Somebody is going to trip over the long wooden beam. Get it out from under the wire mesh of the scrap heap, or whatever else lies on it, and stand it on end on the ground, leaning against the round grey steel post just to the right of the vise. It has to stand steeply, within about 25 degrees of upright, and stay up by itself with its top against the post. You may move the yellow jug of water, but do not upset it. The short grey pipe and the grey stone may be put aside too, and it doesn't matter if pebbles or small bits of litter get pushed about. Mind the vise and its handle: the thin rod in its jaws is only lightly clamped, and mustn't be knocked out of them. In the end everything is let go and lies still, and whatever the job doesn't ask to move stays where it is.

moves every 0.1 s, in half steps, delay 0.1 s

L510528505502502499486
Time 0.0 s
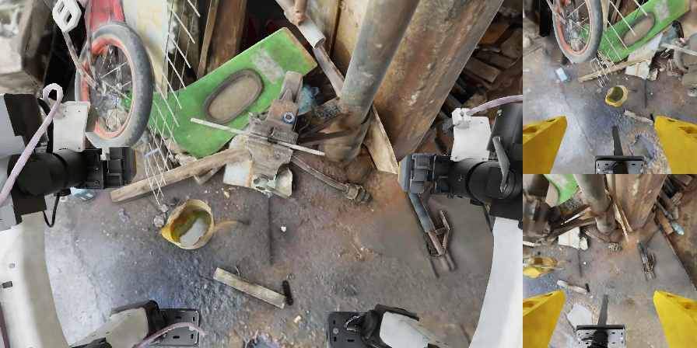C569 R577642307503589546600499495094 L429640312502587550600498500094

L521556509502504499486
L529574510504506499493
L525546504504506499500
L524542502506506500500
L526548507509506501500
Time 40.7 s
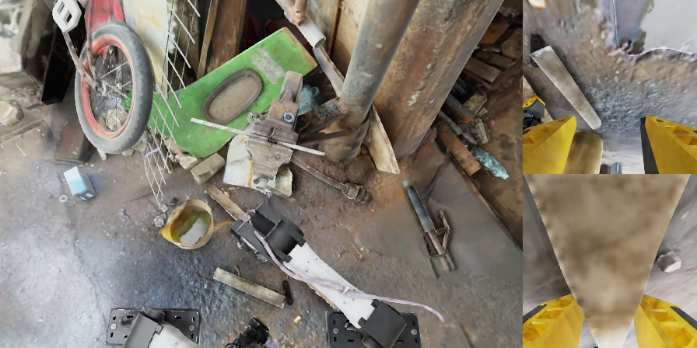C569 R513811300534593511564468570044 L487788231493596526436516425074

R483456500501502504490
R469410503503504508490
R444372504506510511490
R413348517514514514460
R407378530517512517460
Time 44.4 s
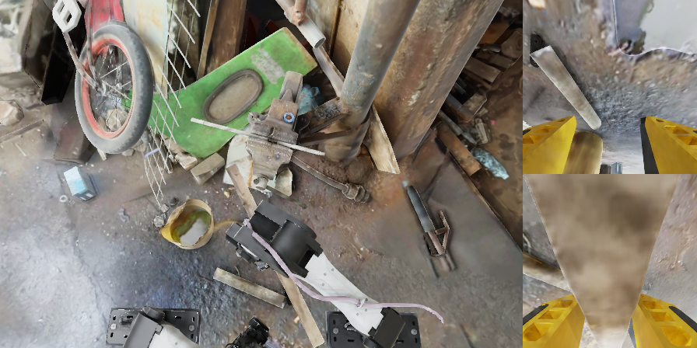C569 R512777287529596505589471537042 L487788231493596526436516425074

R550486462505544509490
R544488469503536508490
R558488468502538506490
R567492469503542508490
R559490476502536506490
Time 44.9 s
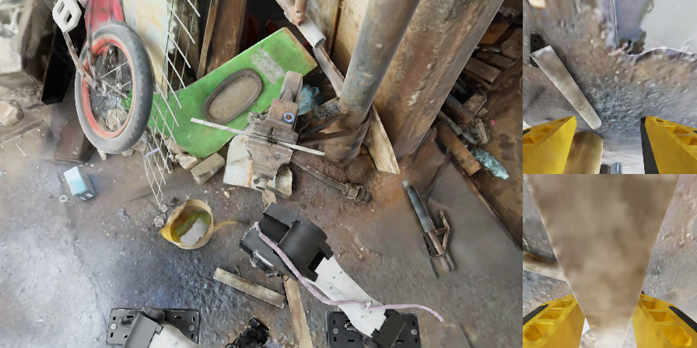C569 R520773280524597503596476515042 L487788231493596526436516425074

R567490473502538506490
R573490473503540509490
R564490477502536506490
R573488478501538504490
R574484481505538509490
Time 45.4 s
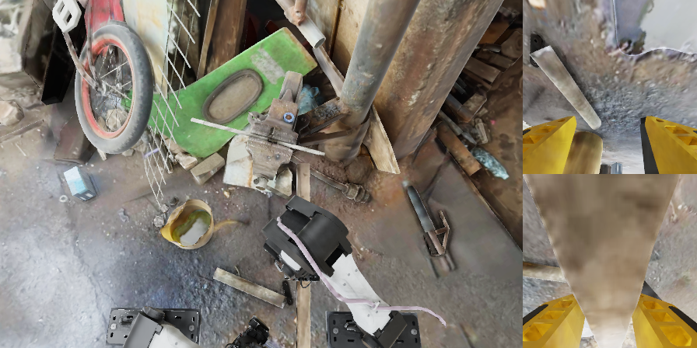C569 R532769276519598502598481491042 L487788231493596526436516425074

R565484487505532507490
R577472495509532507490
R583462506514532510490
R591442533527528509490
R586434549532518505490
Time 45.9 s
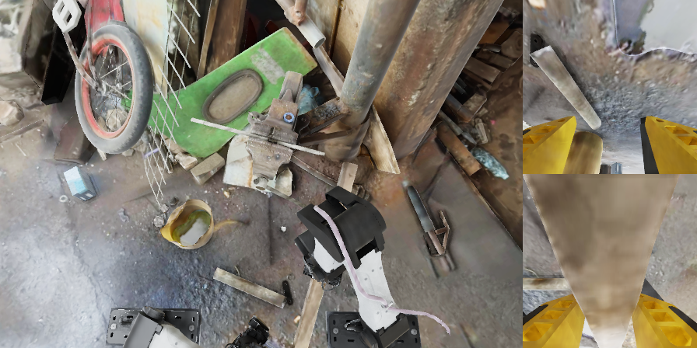C569 R546762277511599509593493464042 L487788231493596526436516425074

R572434567539500501490
R563436579542490497490
R556444582542480493490
R550448578539474490490
R541458570534470488490
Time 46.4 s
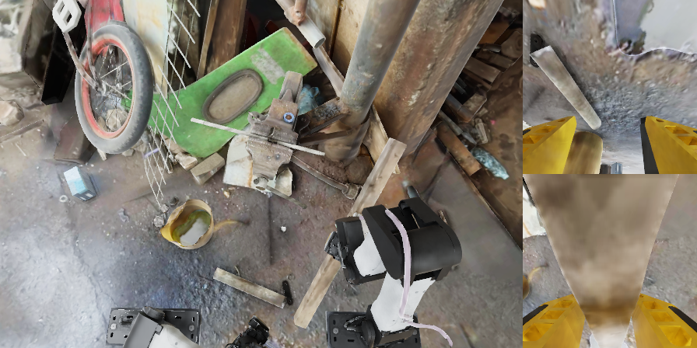C569 R558747294507592539590510458042 L487788231493596526436516425074

R531462567532468488490
R519474551524472491490
R516474554524470491490
R515470563529470492490
R512476555525474493490
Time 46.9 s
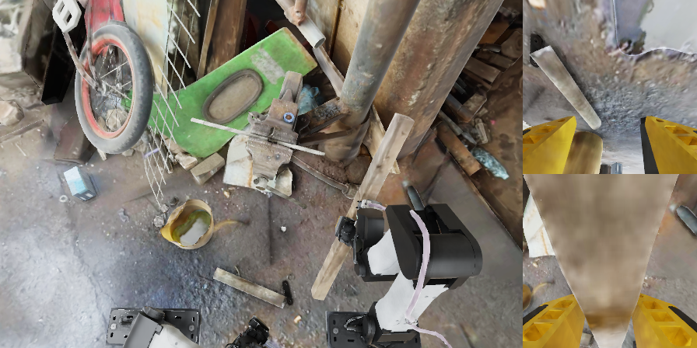C569 R565739307506581559595513473042 L487788231493596526436516425074

R510480562525472493490
R510486573527470492490
R507486570525474493490
R505482583531470491490
R504486586533468490490
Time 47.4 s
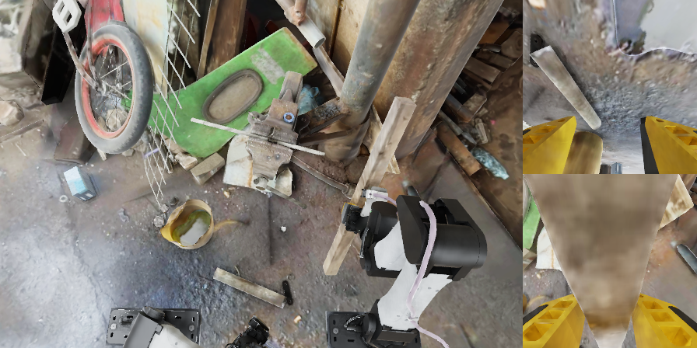C569 R568734318502569572598511487042 L487788231493596526436516425074

R505492571526474490490
R501494568526474490490
R500496564524474491490
R501498568524476491490
R501496559523478492490
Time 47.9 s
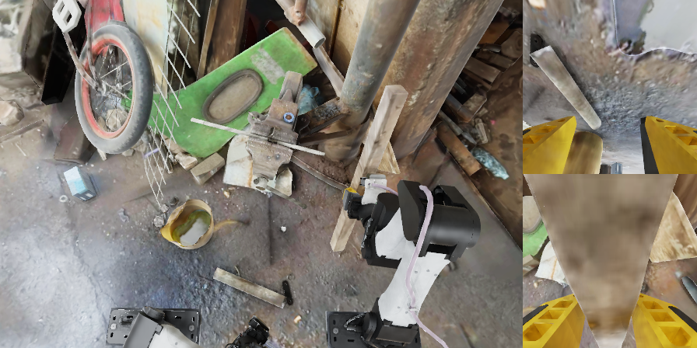C569 R569732329496558582600506500042 L487788231493596526436516425074

R500496551521480494490
R501498542519482495490
R501500538518484496490
R500498536516486496490
R500498536516486496490
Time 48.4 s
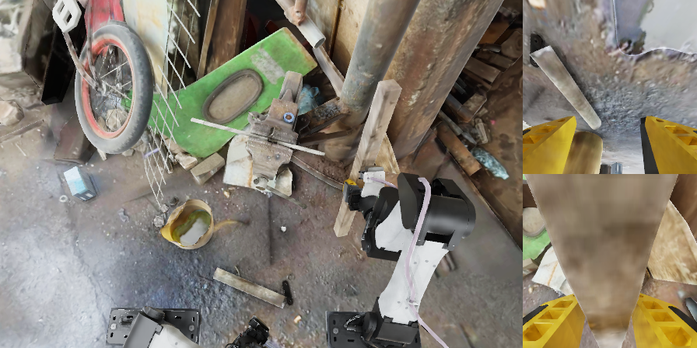C569 R569732336492551586600503508042 L487788231493596526436516425074

R501496532514488497490
R502498529514488497490
R502498529514488497490
R503498525514490497490
R504498522512490498490
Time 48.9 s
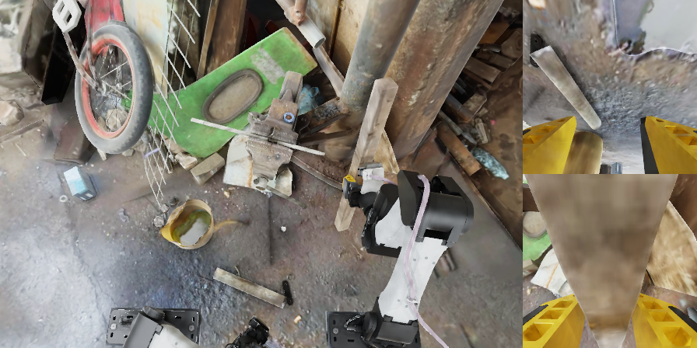C569 R569732339490548587599501511042 L487788231493596526436516425074

R502498518510492498490
R502498518510492498490
R502500516510492498490
R502500516508492499490
R502500516508494499490
R502498518510494498490
R504498518510494498490
R503504520508494497490
R504510522508494497490
R504514522508496497490
R503518520505496496490
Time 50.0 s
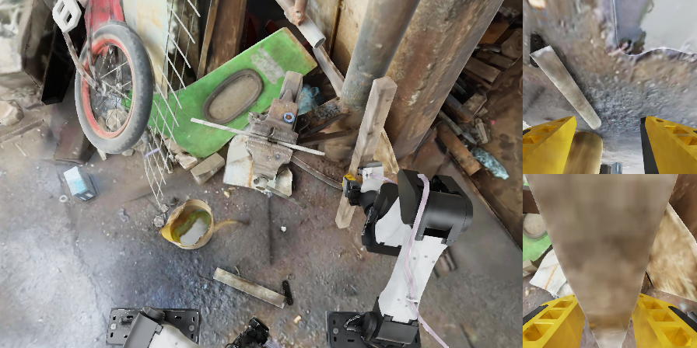C569 R569733340489547587599500512042 L487788231493596526436516425074

R503520520505496496490
R505516524507498495490
R505518524505498496490
R504518522505498496490
R502518523505498496490
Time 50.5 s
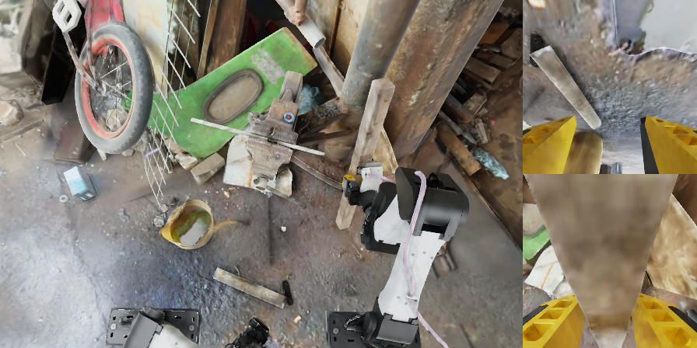C569 R570736341491549587599500510042 L487788231493596526436516425074

R501520521504496494490
R499522520504496494490
R497522520504496494490
R497522520505496496490
R497522520505496496490
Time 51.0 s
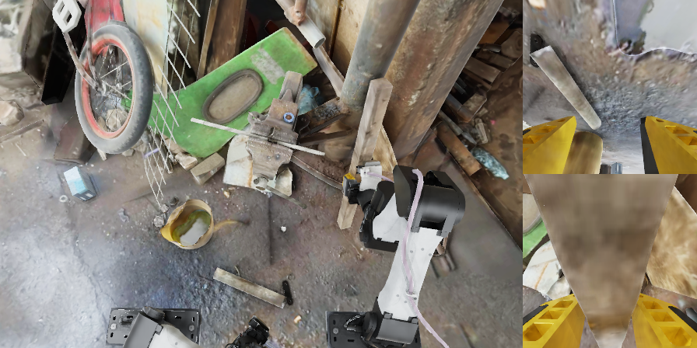C569 R571739343493550586600498509042 L487788231493596526436516425074

R496522518505496496490
R495522517505496496490
R495522517506494498490
R495520517508494497490
R495520517508494497490
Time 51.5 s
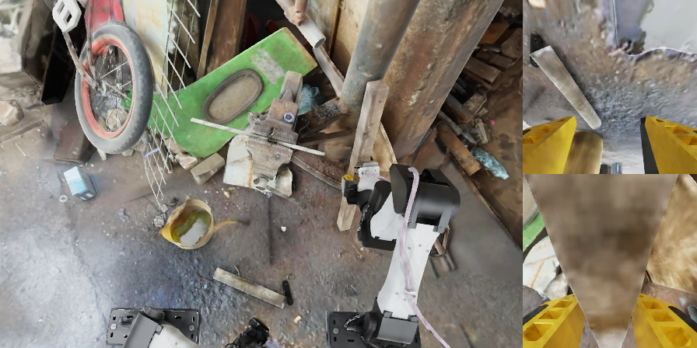C569 R571743343494552585600498508042 L487788231493596526436516425074

R495518517508494497490
R495518517509494497490
R495522515508494497490
R495528510506494498490
R495532510503494497490
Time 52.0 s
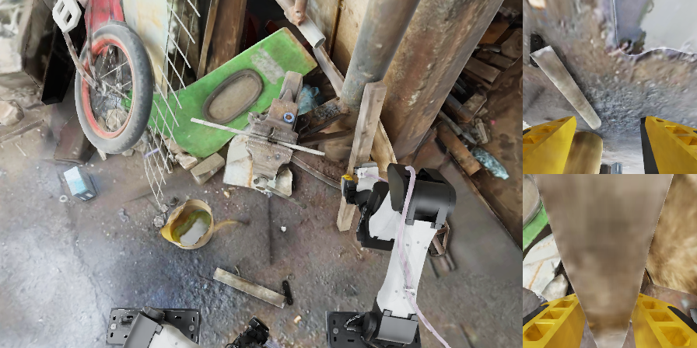C569 R571744344494550586600498508041 L487788231493596526436516425074

R500500500500500500490
hold
hold
hold
hold
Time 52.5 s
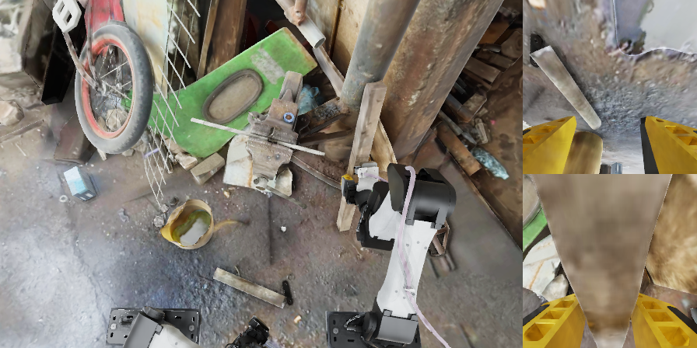C569 R571744344494550586600498508040 L487788231493596526436516425074

R497502499502498499540
R498502501502498499540
R497504499502498499538
R497508497500498500508
R496510495
R496512495
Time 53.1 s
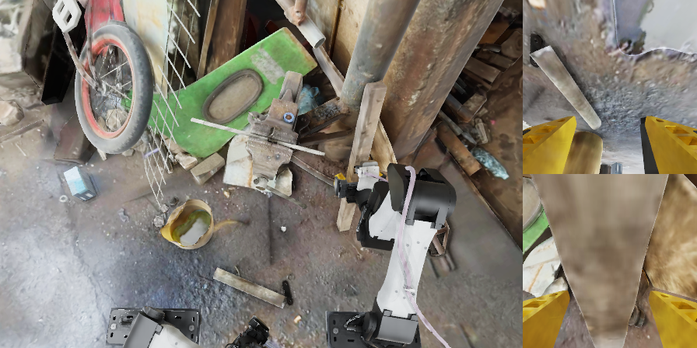C569 R571743345494548587600497508084 L487788231493596526436516425074

R497512492
R497514492
R498500467
R499484441
R502482431
R513472425494498500500
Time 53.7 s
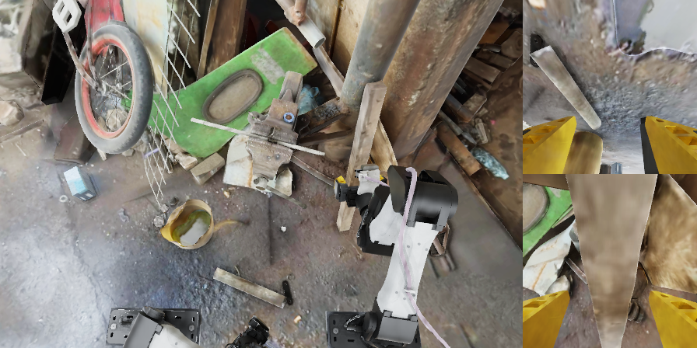C569 R570740340494548588600497508084 L487788231493596526436516425074

R525464416494498500500
R542452416491498499500
R552448428489496500500
R548454444491492499500
R535460457496490500500
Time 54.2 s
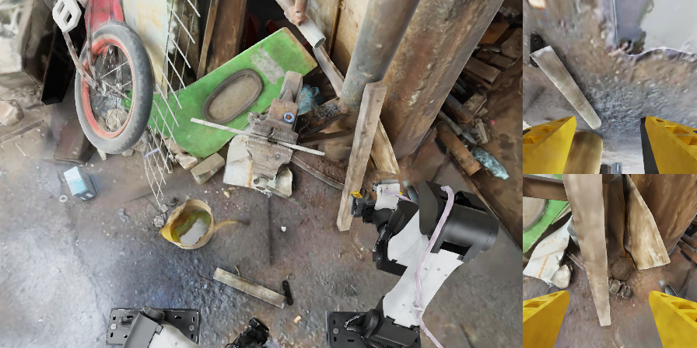C569 R581727325499553585600497503084 L487788231493596526436516425074

R514480469496488501500
R504494475494488502500
R495508481495490504500
R494512485495492504500
R493516486495494504500
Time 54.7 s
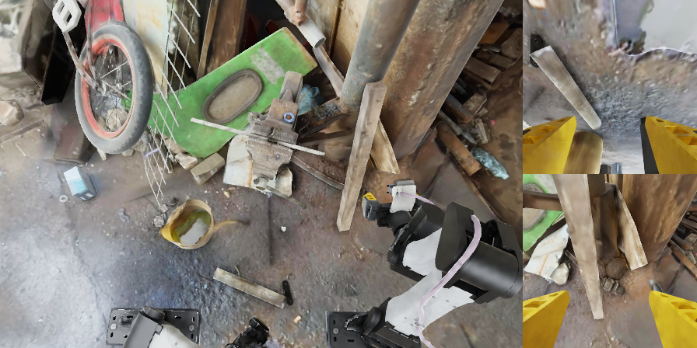C569 R584722322497553585600496507084 L487788231493596526436516425074

R493516488495496504500
R495516487495496504500
R495516487495498504500
R495516487495498504500
R495516487495498504500
R495516487495498504500
R495516487495498504500
R496516489495498504500
R497514491495498504500
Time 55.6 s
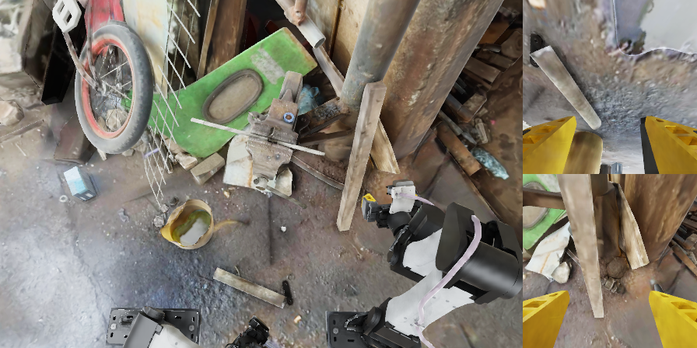C569 R584722322496554584600496508084 L487788231493596526436516425074

R497514492
R497514492
R497514492
R497514492
R497514492
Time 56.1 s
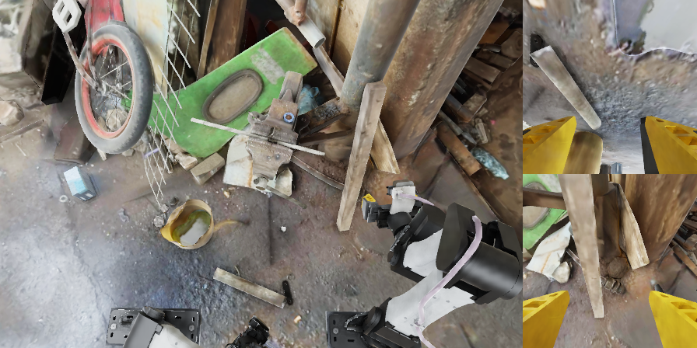C569 R584722321495553584600496508084 L487788231493596526436516425074

R498512494
R496510495
R499506496
R499506498
R499504498
R499504498
R499504498
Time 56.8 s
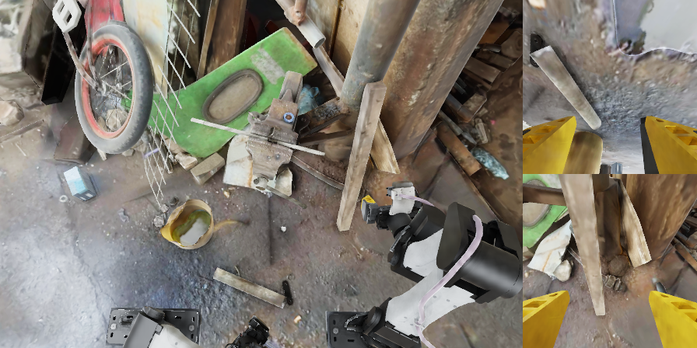C569 R583724321494555583600497509084 L487788231493596526436516425074

hold
hold
hold
hold
hold
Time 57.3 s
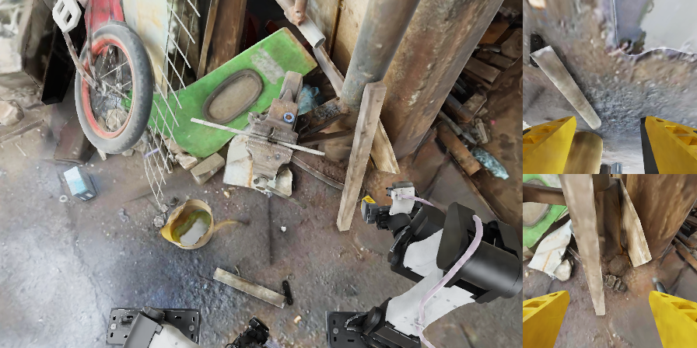C569 R583724321494555583600498509084 L487788231493596526436516425074

hold
hold
hold
hold
hold
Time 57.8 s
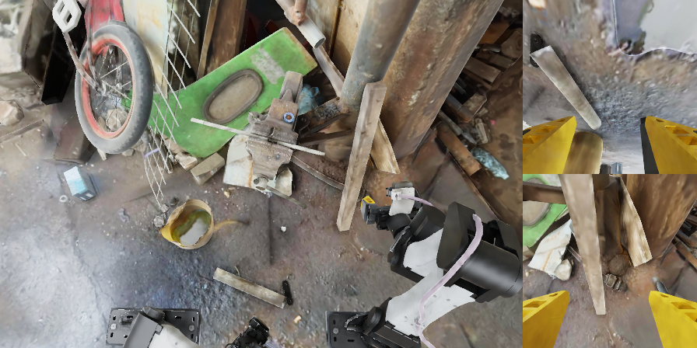C569 R583724321494555583600498509084 L487788231493596526436516425074

hold
hold
